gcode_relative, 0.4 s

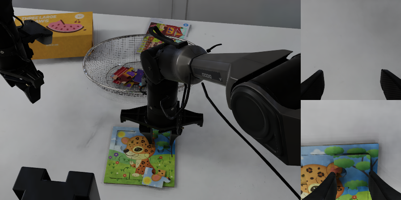R 310 -34 24, 1 0 -100, 7 -100 0, 39. L 344 271 100, -1 0 -100, -53 -84 1, 69. Camera -116 -72 616, 67 10 -74, 14 -99 0

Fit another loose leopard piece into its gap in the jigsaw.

T1 G91 G1 X-0.2 Y0.1 Z-1.0 A0.1 B-0.1 C0.4 S33.9
T2 G91 G1 X0.0 Y0.0 Z0.0 A0.0 B0.0 C0.0 S69.9
